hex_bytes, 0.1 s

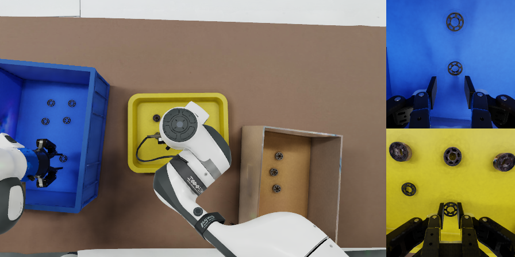R -11 822 27, -2 100 -5, 99 2 10, 24. L -397 810 -43, 3 100 0, -5 0 100, 40. Camera 862, 4 100 8, 100 -4 0

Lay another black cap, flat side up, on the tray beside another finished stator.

800800800800800800FFD8008008008008008008CA
